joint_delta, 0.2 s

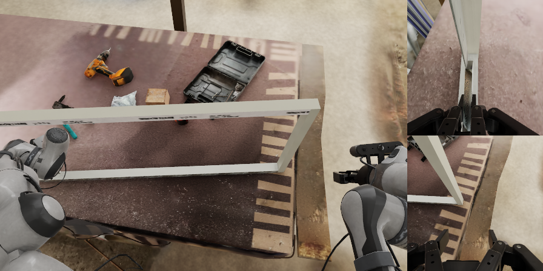R joints -8 -52 -27 -153 -10 128 -27, 344 -461 387, 45 1 -89, 0 -100 0, 67. L joints 44 39 -16 -102 63 140 -107, 577 653 72, 2 50 -86, 100 -3 0, 12. Camera 64 -13 1193, 49 -2 -87, -7 -100 -2

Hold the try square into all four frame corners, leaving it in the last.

L503520511516507516509488
